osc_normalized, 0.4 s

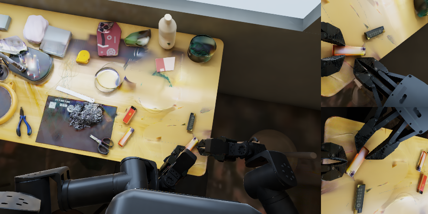R 221 -121 17, -2 51 -86, 100 3 0, 0. L 197 -70 22, 52 -32 -79, -53 -85 0, 22. Camera 179 31 928, 19 3 -98, 17 -98 0

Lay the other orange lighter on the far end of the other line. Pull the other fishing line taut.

[0.000, -0.004, -0.005, 0.000, 0.000, 0.000, 1.00, 0.002, -0.006, -0.017, -0.002, -0.007, -0.006, 0.31]
